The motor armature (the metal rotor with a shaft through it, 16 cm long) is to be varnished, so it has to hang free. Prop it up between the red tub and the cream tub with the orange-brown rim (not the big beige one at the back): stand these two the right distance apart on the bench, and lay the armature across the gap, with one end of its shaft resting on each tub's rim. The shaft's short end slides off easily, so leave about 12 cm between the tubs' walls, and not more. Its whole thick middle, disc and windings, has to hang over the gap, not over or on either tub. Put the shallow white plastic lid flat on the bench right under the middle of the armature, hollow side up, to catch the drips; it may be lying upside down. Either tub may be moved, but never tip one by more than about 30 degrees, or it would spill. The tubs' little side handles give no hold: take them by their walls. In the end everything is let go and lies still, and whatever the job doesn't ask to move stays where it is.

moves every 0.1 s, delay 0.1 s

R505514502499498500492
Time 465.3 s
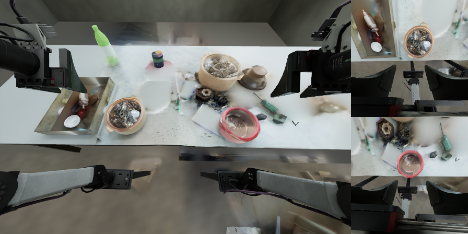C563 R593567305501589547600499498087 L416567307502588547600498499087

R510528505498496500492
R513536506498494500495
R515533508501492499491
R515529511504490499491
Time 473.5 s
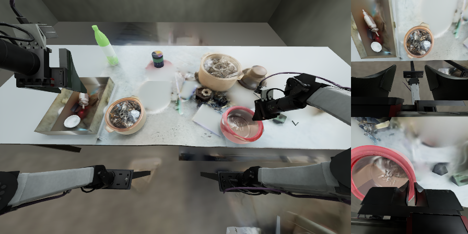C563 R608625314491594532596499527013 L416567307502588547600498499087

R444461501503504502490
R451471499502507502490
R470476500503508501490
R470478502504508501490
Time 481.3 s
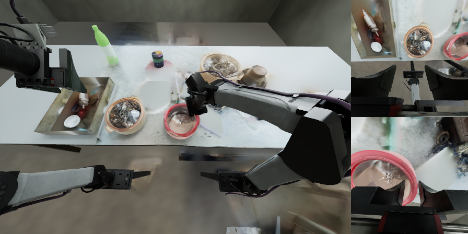C563 R530631320492594533596499526040 L416567307502588547600498499087

R498497502
R501484501 L489510501499500501492
R503471500 L478520502499500502492
R506458500 L469529502498500504494
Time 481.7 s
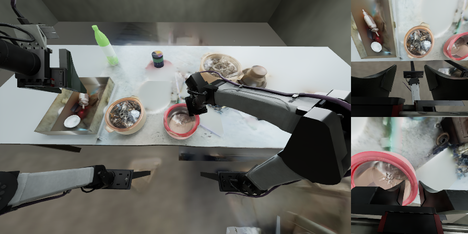C563 R530631320492594533596499526040 L414571307501589545600498500080

R505459501 L477518502501501503500
R513455498 L477514504504503504491
R521454493 L475514505505503504491
R528449493 L469522503503503504495
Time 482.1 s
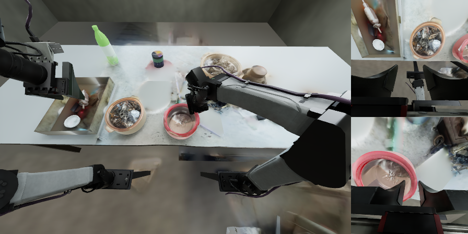C563 R531624319492594532597499526040 L405579307498591542600501502071

R523456497 L478515504503503503500
R524458495 L478515506503504504492
R528461492 L475517507503504504491
R534458490 L469525505502503504494
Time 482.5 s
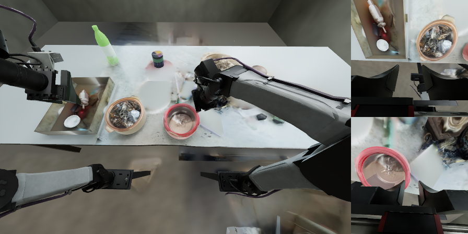C563 R537616319492594533597500525040 L398585307495591541600504502066

R528462492 L476519505501503503500
R516470494 L477520507501503503492
R507478496502498500500 L474523508501503503492
R504481497 L468532506500502503494
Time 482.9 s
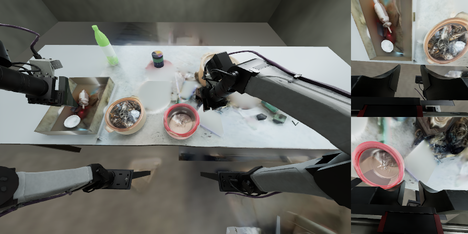C563 R544611317492594533597499524040 L390591307492591542600508501058

R504481499 L475525505
R504481500503499500500 L475524507500503502491
R504481500503499500500 L473524508500503503491
R504482500503499500500 L467531507499503503495
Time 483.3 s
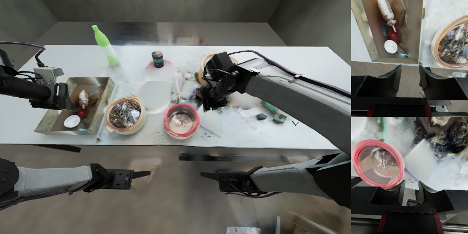C563 R544611316492594532597499525040 L380600308489591540599512502047

R504482501503499500500 L476526505499502502500
R504482501503499500500 L475525505500503503492
R504482501503499500500 L473525505500503504491
R504482501503499500500 L466531504499502504494
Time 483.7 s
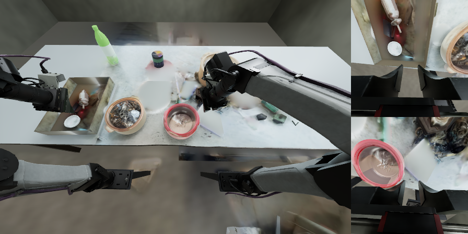C563 R544611316492594532597499525040 L373607309487591539599514501042

R504483501503499500500 L474526503499501502500
R504483501503499500500 L475527503499502503491
R504483501503499500500 L476525503499502504491
R504483501503499500500 L475528502499501504495
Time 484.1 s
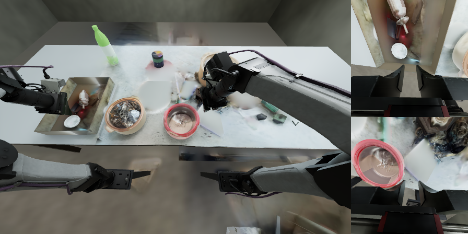C563 R544611316492594532597499525040 L365614309485591538599516501033

R503483500503499500500 L477528501498501503500
R503485500503500501500 L483520500499501503500
R503488499 L487517500
R503491499 L492517498
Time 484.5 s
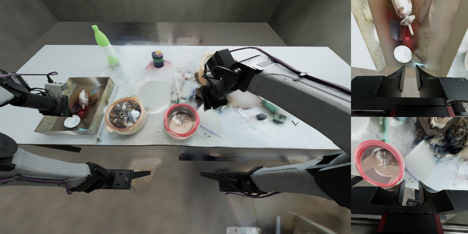C563 R544609317492594533597499526040 L360621310483591538598519500030

R503492499 L493519498
R503492500 L494519497
R503492500 L494517497
R503492500 L495516497
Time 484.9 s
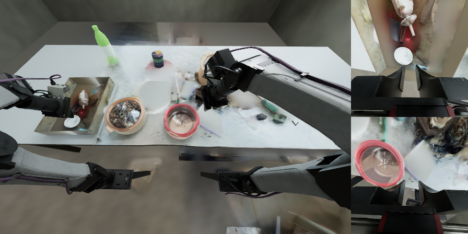C563 R544608317492594533597499526040 L359625311482590539598520499030

R503492499 L496516496
R502492499 L496516496
R502492499 L496513495
R501494500 L496510496
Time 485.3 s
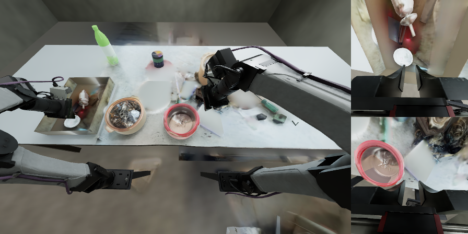C563 R544608317492594534597499525040 L358627311482590539598520499030

R501495500 L497508495
R501494500 L498508495
R501494500 L498509495
R501495500 L498509495497500499500
R501494501 L499509494497500499500
R501494501 L499508494497500499500
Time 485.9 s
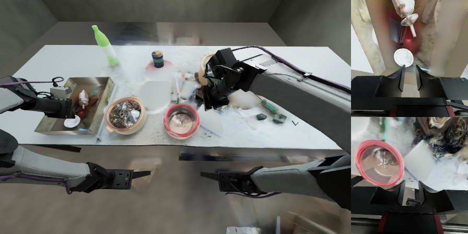C563 R544608316492594533597499525040 L358627311481590539598520499030

R501494501 L499507495
R501495500 L498507494
R501495500 L498507494
R501495500 L499507494
R501496500 L499507495
R501496500 L499507495
R501496500 L499507495
R501496500 L499507495
R501496500 L499507495
R501496500 L499506495
R501498500 L499504496
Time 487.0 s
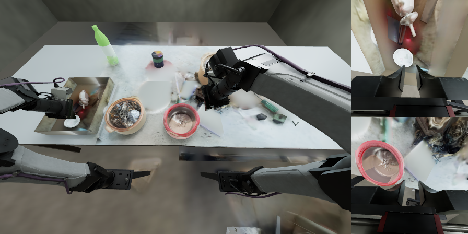C563 R544607316492594534597499525040 L358628311482591538598520499030

L500502497
L501502498
L501502498
L501502498
L501502498
L501502498
L501505498
L500507499
L500508499
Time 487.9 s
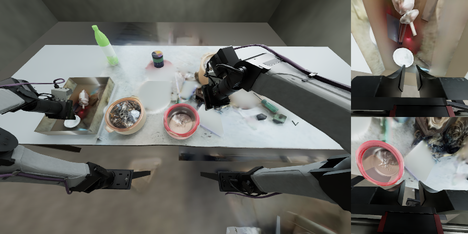C563 R545606316492594534597499525040 L357629310482591538598519499030

L498508501
L497508502
L497506503
L497507503
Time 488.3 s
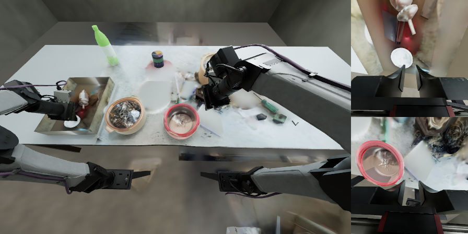C563 R545606316492593534597499525040 L357632310484592536598518499030

L497507503
L497506503
L498507502
L498507502
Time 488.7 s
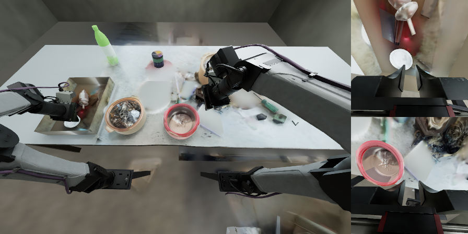C563 R545606316492593534597499525040 L357634310484592536598518499030

L498506502
L497507502
L497507503
L497507503
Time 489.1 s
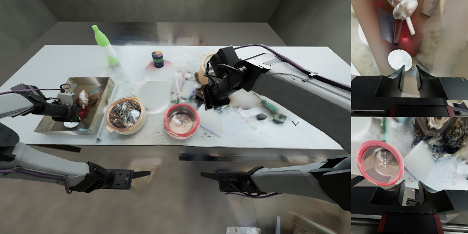C563 R545606316492593534597499525040 L357637310483592536598518499030

L498507503
L498507503
L498506502
L498507502
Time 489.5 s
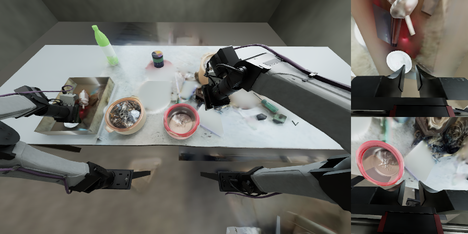C563 R545606316492593534597499525040 L357639310483592536598518499030

L498508503
L498507503
L500500500500500500500
hold
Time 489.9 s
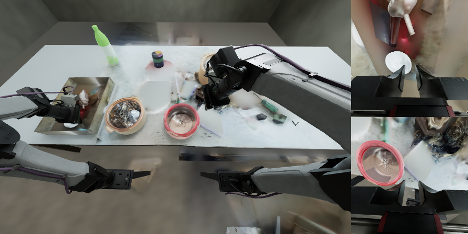C563 R545606316492593534597499525040 L357640310483592536598518499030

L500499500
L500498500
L501497500
L501497500
L501496499
L501495499
L502494499
L502493499
L502492499
L502491499
L503490499
L503490499
L502490499500500500470
L502490500500500500470
L502490500501500500485
L502491500501500500495
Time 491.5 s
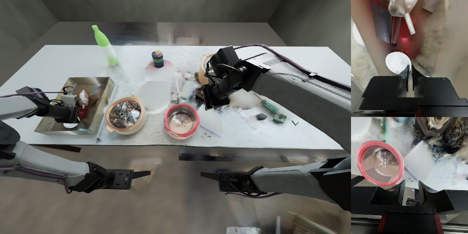C563 R545606316492593534597499525040 L357640309483592536598519498006

L502491501501500500495
L503491500501500500495
L503468500501506500496
L503444500501512500496
L506421502502519500496
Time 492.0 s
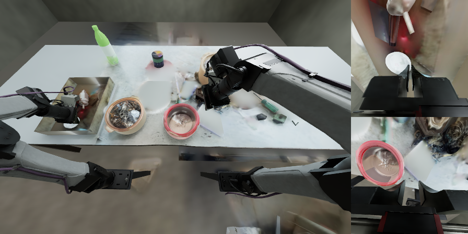C563 R545606316492593534597499525040 L357639308485593534598518496005

L505429505504516501496
L514429502504518500496
L532450496501519497496
L544458495501520496496
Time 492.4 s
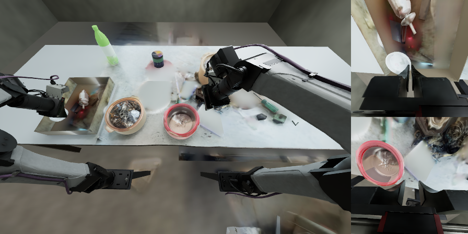C563 R545606316492593534597499525040 L357620309488592537596520480005

L551462496502520497496
L557469500503520498496
L560480499503519498496
L562490496502517497496
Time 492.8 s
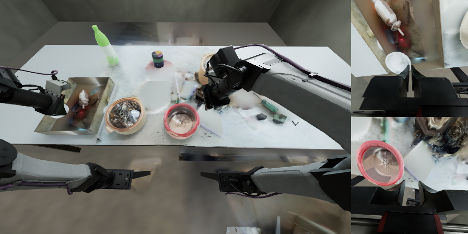C563 R545606316492593534597499525040 L367612309494592539592521466005

L547492496502512497496
L544490498503512498496
L546489499503512498496
L554490499503514498496
